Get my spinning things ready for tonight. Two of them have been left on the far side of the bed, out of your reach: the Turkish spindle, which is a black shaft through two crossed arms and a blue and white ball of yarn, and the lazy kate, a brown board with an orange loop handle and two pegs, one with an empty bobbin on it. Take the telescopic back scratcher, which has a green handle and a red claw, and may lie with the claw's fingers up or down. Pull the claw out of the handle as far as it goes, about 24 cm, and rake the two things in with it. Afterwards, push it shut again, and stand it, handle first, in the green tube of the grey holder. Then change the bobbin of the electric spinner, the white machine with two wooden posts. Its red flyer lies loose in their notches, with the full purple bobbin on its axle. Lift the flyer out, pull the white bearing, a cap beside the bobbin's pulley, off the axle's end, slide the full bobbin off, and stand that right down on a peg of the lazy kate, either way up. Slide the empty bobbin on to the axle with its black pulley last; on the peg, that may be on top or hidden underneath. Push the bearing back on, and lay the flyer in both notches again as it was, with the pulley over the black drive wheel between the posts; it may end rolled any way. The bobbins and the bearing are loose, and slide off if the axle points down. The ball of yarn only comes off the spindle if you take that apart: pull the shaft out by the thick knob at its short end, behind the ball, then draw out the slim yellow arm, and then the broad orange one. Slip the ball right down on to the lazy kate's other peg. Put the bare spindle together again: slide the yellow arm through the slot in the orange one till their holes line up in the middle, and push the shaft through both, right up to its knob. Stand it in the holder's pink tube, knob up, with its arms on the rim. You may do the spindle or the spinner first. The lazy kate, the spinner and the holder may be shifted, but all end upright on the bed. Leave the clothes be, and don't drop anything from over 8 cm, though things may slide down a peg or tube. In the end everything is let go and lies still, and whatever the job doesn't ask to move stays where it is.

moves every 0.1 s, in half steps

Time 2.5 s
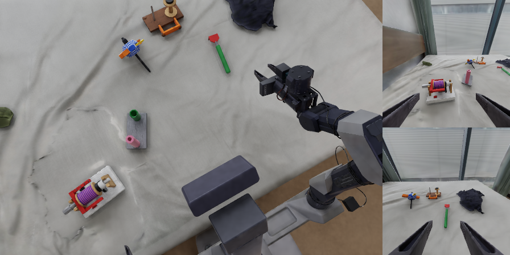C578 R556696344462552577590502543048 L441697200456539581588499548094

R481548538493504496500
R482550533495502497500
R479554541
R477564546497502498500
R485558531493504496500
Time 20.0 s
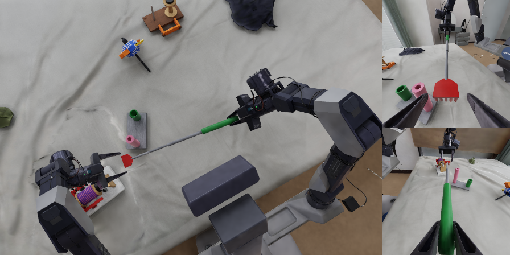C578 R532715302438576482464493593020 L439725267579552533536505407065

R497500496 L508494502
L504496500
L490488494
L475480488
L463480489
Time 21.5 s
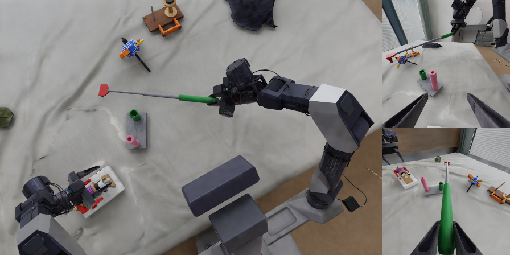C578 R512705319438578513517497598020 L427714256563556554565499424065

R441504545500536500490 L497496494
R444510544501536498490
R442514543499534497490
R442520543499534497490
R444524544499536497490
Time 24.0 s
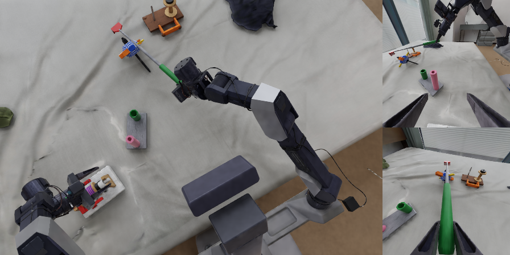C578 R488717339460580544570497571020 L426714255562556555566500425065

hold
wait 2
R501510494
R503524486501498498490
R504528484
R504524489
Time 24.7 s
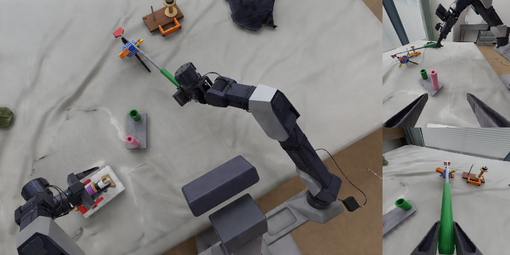C578 R488722337460581544570496571020 L426714255562556555566500425065

R503520495
R504520497
R505522498
R506524497
R505516498
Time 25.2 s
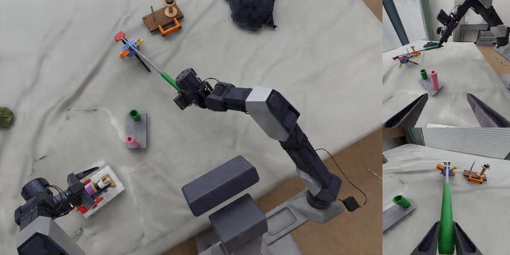C578 R488727335460580544570496571020 L426714255562556555566500425065

R503504502
R512498495
R518498487
R523494483
R522492480
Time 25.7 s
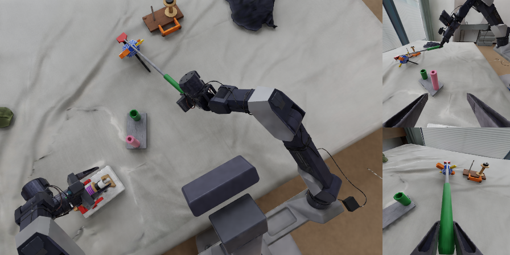C578 R492727333460580544570496571020 L426714255562556555566500425065

R527490476499500497490
R529488473497498496490
R541480463496498495490
R552476456494496494490
R546476462496496495490
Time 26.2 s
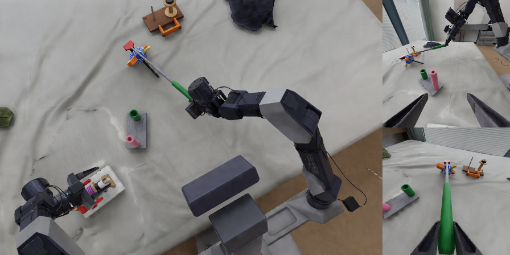C578 R500724326462583541569495572020 L426714255562556555566500425065

R547476460496498495490
R550476455494498494490
R548476458496498495490
R551476457496496495490
R554476452494496494490
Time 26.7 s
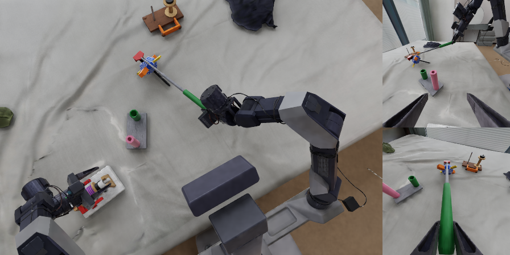C578 R512720316465586537567495574020 L426714255562556555566500425065

R545478461496498495490
R540480465496498495490
R538486468
R534484471497498498490
R526488478
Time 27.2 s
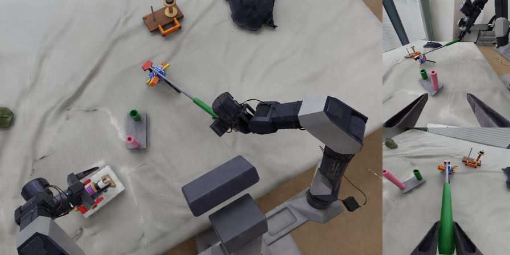C578 R521716308467588534566496575020 L426714255562556555566500425065

R521490482497498496490
R518490485
R517492486
R516494488
R516494488
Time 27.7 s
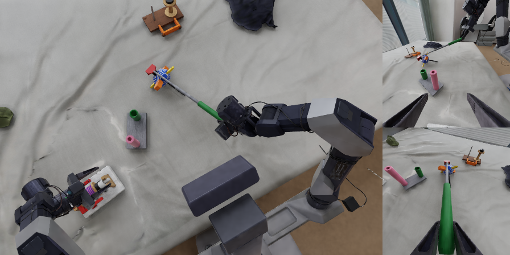C578 R524715305468589533566496575020 L426714255562556555566500425065

R513494489498500499490
R513494489
R508496493
R505496496
hold
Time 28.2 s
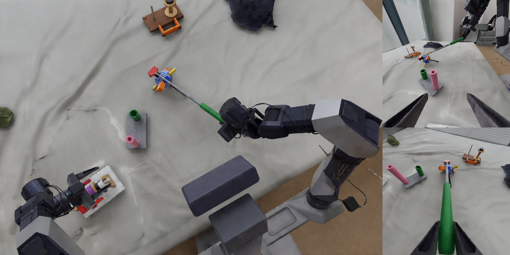C578 R526714303468589532566496575020 L426714255562556555566500425065

hold
hold
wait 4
R529498493497498498490
R559496485496496495490
R552494488
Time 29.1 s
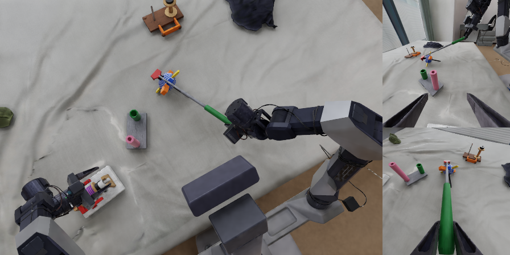C578 R532713301469590531564496576020 L426714255562556555566500425065

R556488490496498495490
R566484488494494494490
R569482488495496493490
R570482489495496493490
R573480488495494493490
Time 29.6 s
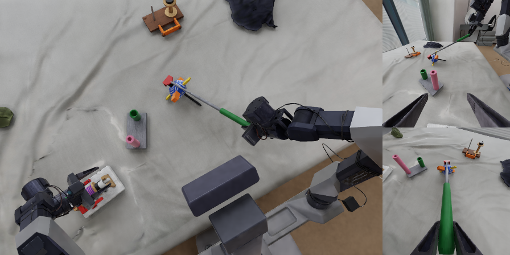C578 R546709298471592526560497580020 L426714255562556555566500425065

R569482488495496493490
R569482488495498493490
R573480488495496493490
R569482488495496493490
R571482487495498493490
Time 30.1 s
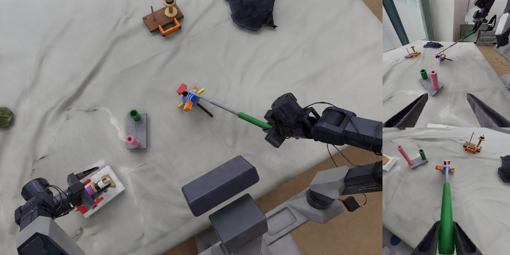C578 R561704295474594521556497583020 L426714255562556555566500425065

R573480488496498491490
R569480488496500491490
R563482489496500491490
R559484489496500491490
R542490494497502494490
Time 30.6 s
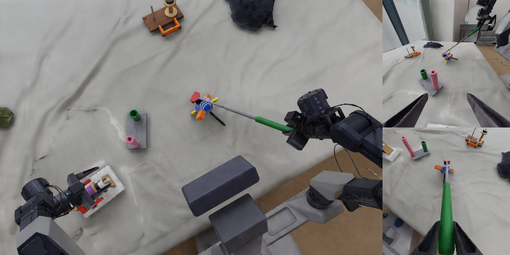C578 R575699292478596516551497586020 L426714255562556555566500425065

R522496498497504496490
R508500502
R493494508
R482488515
R471470518
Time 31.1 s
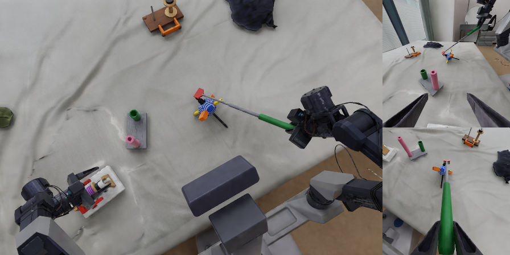C578 R575696293480596517554496584020 L426714255562556555566500425065

R467458518
R477472512
R487494507
R497504501
R498504499
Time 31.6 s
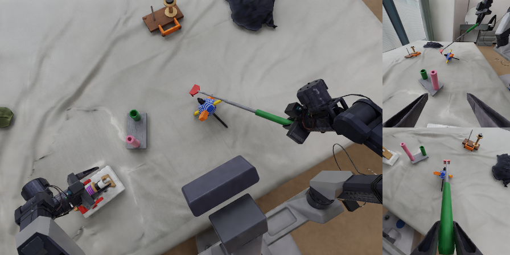C578 R572691295479596517553497585020 L426714255562556555566500425065

R498504499
R497504501
hold
hold
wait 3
R510488494509502509490
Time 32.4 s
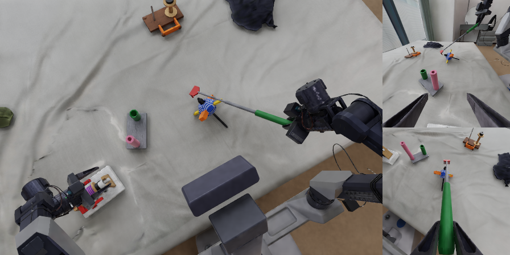C578 R572692295478596516552497585020 L426714255562556555566500425065

R522474489518504517490
R509474516517510514490
R485480551514514508490
R467494568506512506490
R479504543502506501490
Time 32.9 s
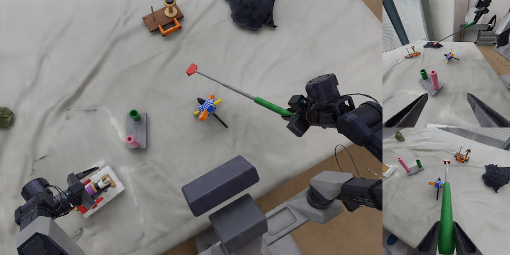C578 R570688303471592528559494581020 L426714255562556555566500425065

R478508540500506500490
R467508551500508500490
R457508565502508501490
R470514543
R471516541499506502490
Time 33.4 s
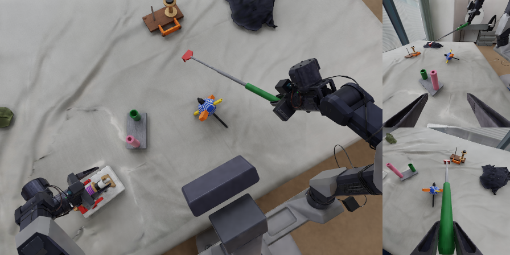C578 R563690314473592530563494577020 L426714255562556555566500425065

R463518550501508503490
R454518562502508501490
R469520540
R468524537500506500490
R461526545501510503490
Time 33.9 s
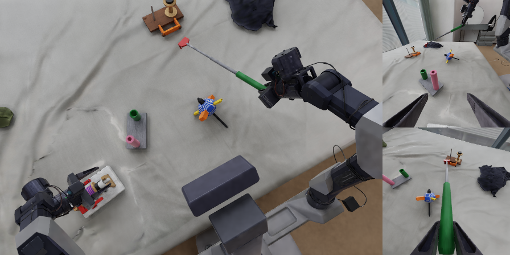C578 R554693326473591533569494572020 L426714255562556555566500425065

R451526555503508504490
R468524537
R467530534498506499490
R460532539499510502490
R451536548503510504490
